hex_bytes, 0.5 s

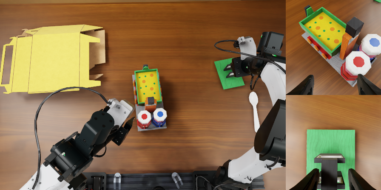R 353 833 389, -7 90 42, 98 -2 20, 35. L -57 740 176, 47 64 61, 79 2 -62, 52. Camera 917, 0 95 31, 100 0 0

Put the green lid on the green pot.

8358307E57F181F7FAA6180080080080080080078D
